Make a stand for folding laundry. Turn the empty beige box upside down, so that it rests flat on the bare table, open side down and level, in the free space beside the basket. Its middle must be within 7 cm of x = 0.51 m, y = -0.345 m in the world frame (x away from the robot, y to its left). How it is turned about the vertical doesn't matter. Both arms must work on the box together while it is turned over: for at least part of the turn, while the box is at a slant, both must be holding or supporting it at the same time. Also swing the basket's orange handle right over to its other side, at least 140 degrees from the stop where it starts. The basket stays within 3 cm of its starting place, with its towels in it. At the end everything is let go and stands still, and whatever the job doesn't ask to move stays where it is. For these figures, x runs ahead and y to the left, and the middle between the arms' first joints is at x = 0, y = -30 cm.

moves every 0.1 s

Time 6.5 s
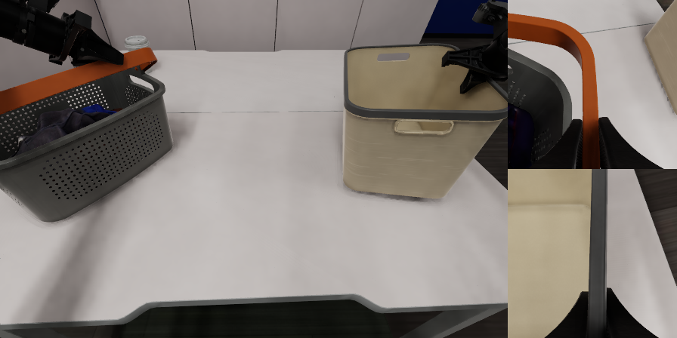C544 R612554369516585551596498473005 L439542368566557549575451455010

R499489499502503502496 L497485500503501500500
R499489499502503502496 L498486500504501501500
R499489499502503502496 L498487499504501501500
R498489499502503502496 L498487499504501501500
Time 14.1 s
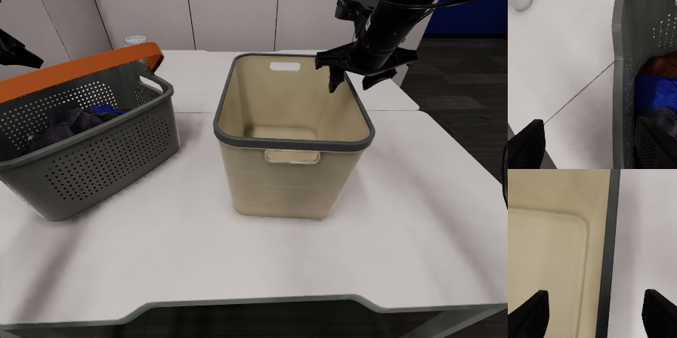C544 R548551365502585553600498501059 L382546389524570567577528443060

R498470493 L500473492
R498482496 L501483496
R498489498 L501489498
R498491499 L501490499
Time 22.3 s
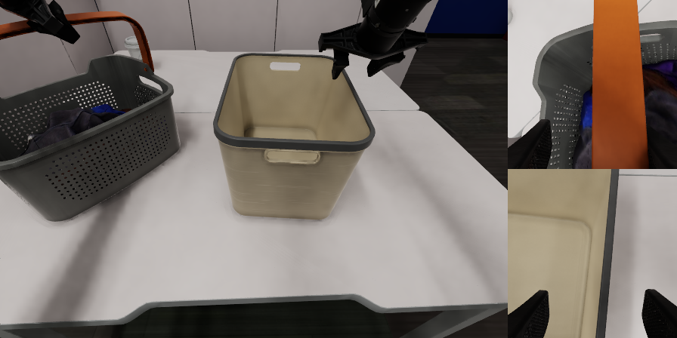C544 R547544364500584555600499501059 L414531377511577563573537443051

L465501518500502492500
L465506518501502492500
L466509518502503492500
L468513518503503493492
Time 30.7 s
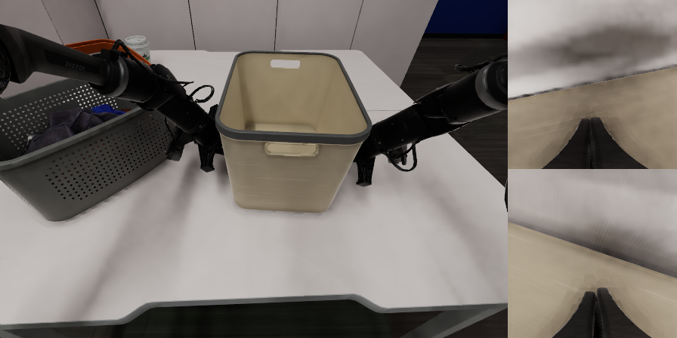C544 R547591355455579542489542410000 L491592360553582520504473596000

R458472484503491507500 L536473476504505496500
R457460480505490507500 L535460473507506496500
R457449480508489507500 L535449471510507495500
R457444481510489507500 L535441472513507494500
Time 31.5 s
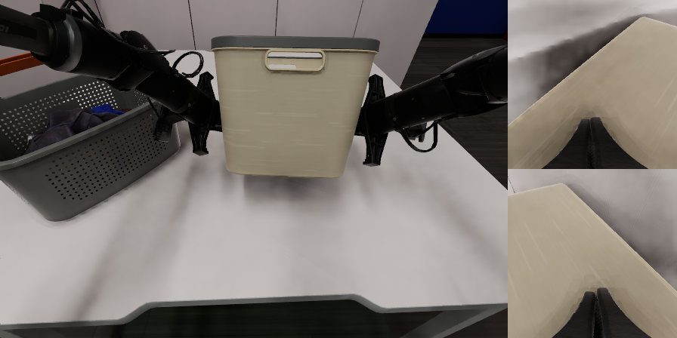C544 R545569353459570559487560421000 L489571358552575541502452587000

R456447475510486505500 L533443468514510496500
R455448473510485504500 L532444467514510496500
R452451469510485504500 L528445465514510496500
R449453466509485504500 L525445462514509496500
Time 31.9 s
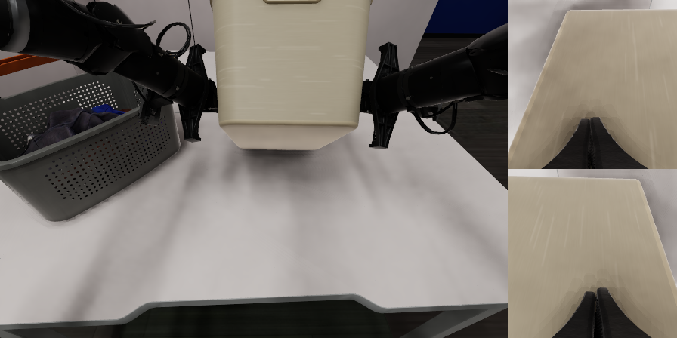C544 R543554352460561568489571430000 L487558355553568551502439579000

R449455462509485504500 L521447459515510496500
R448457460509485504500 L518447458515510496500
R448458458509485503500 L517448457515511496500
R448464462506483503500 L526452460511511494500
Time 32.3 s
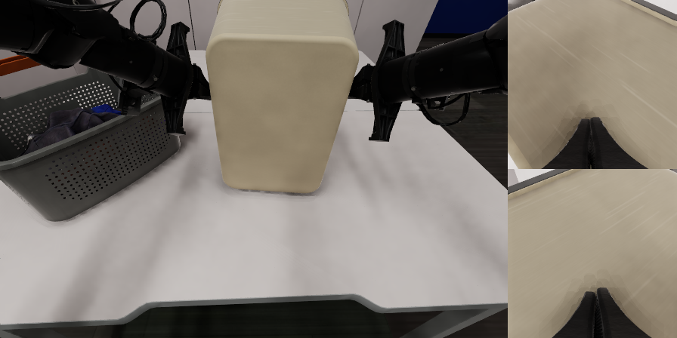C544 R539545347460554574490578438000 L483548350553561560503428570000

R450459462508486503500 L521451459513510496500
R452461464507486502500 L520452461511510495500
R451461464506486502500 L518454459510511496500
R453464470498487502500 L517458465503512497500
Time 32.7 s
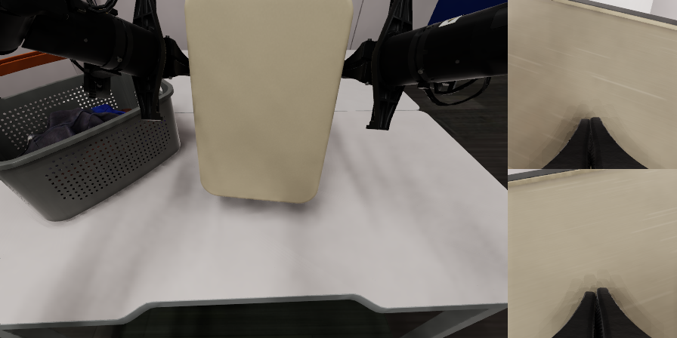C544 R533534341457547578492583445000 L477536347552551569502419559000

R457465478492488502500 L516461471495512497500
R461472487486489502500 L517469479487512497500
R464479497482490502500 L518475484482512496500
R468493510482492503500 L522488495480510496500
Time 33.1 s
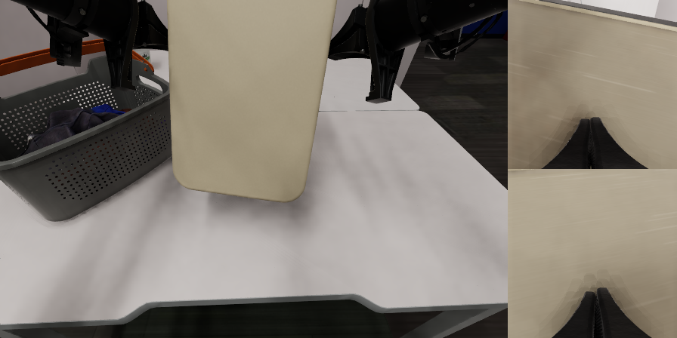C544 R527529341454560566496573431000 L472528349553558562505425566000

R474501520483494505500 L526501504479509496500
R477505527485495506500 L530512510478508495500
R478502532488496508500 L529516514479507495500
R478495521494496507500 L528513503484507495500
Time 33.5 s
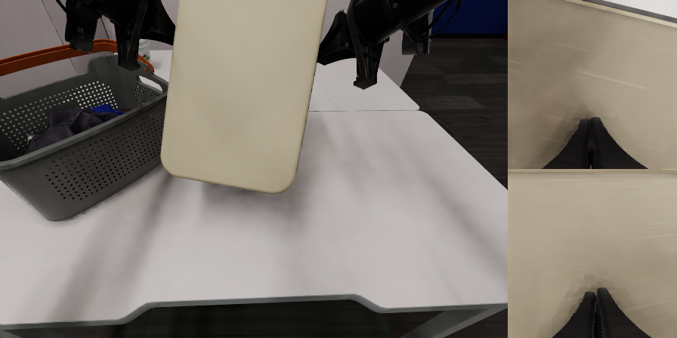C544 R527534351453570554494558419000 L471530359553566552504436577000

R479503519494495506500 L529518502484508496500
R480511522492495505500 L531525505483508497500
R479510516493495504500 L532523499485508497500
R479516516493495503500 L532529499487507498500
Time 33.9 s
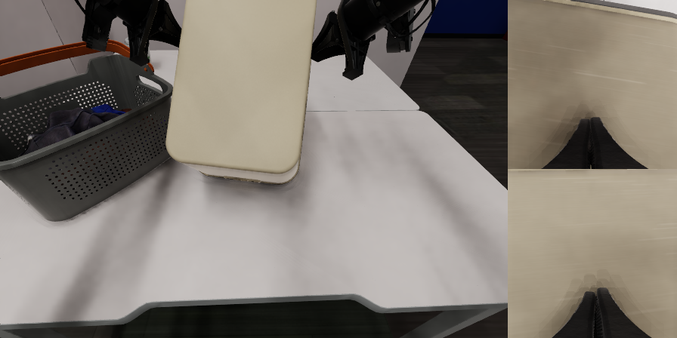C544 R527536361451571550492554416000 L471534368554570547503442582000

R479520518494495503500 L533532502489506500500
R478517512495494503500 L532526499490506499500
R476521513495494503500 L532531501490506500500
R476523516495494503500 L532534504490506501500
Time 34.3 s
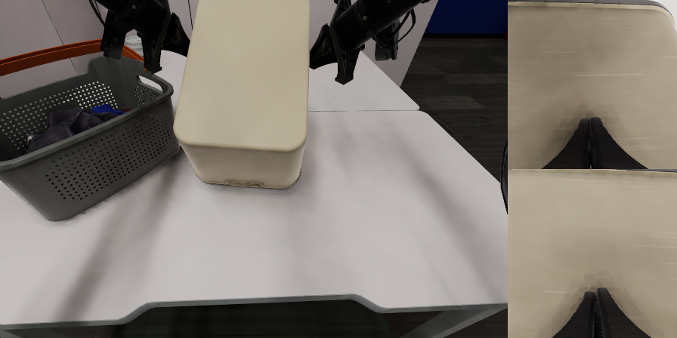C544 R528544369452574547492550414000 L472542376552573545503446584000

R475516510496494504500 L532526499492506501500
R475513512497495504500 L531523501494505500500
R475509517499496505500 L532518507497503500500
R475509522501496505500 L531516512499502500500
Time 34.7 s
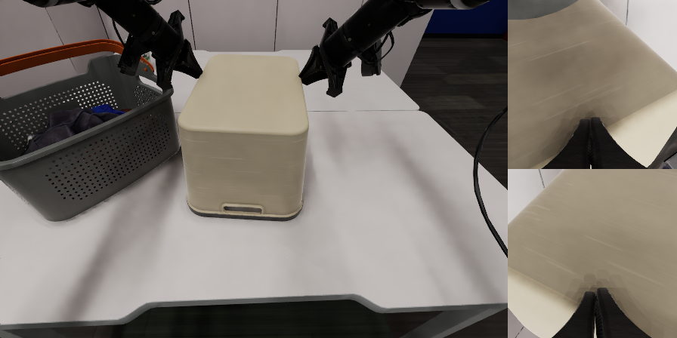C544 R527553376451576542493545411000 L473553381548578541506451587000

R475512520502496505500 L531515511
R475512513500496504500 L531516503498503499500
R474513509500497504500 L531519500497503499500
R473513507499497504500 L533520498497503499500
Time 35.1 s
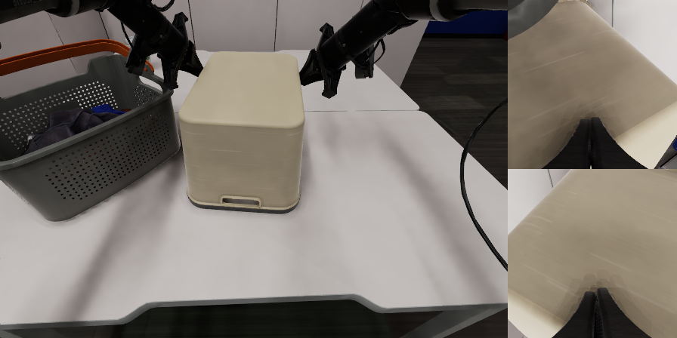C544 R528557382450575543493546411000 L473556387545578544506448585000

R473513506499496503500 L534521496496503499500
R474512504499496503500 L532521494496503499500
R473511501499496503500 L533519492496504498500
R473508499499496503500 L534517490496504498500
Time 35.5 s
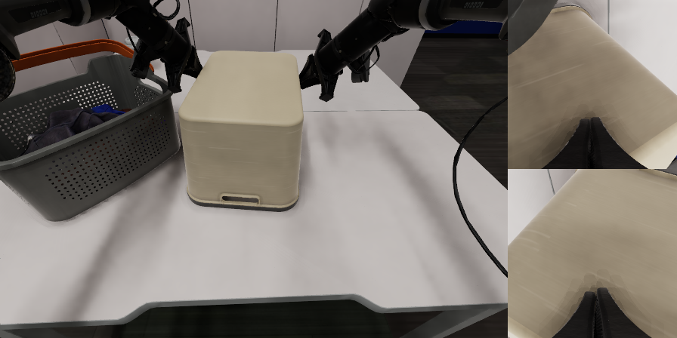C544 R528561385451575543492546411000 L473559391543578546505447585000

R471507499499496503500 L534516490496504499500
R469507499499496503500 L535517490496504499500
R469508499499496503500 L535517490496504499500
R468508498499496503500 L536517489496504499500
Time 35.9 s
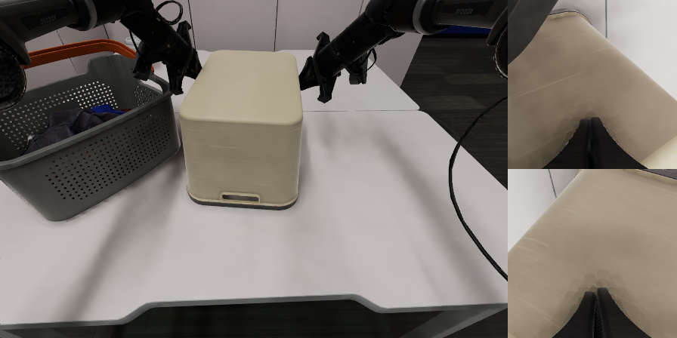C544 R528563387451575543492546411000 L472561392541578547505447584000

R468506496499496503500 L536515487496504499500
R468504494499495503500 L536513485495505498500
R468503492499495503500 L536512484495505497500
R467503492498495503500 L537512484495505497500
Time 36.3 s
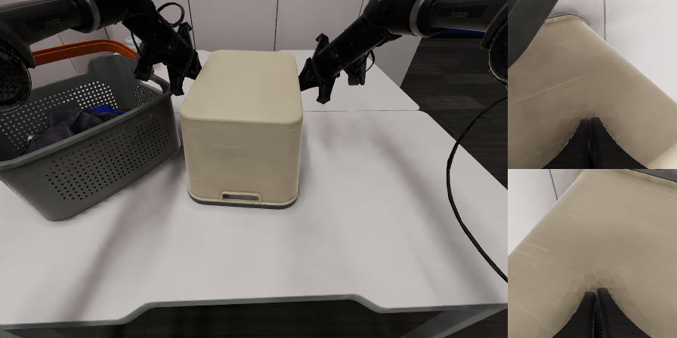C544 R528563388451575544492546412000 L472561393540578548505446584000

R467502491498495503500 L537512483495505497500
R467502491498495503500 L537511483495505497500
R467502490498495503500 L537511483495505497500
R467502489498495503500 L537511483495505497500
R467502489498495503500 L537511483495505497500
R467502489498495503500 L537511483495505497500
R467502489498495503500 L537511483495505497500
R467502489498495503500 L537511483495505497500
R472501490499495503500 L531510484495505497500
R477500491499495503500 L526509486495505497500
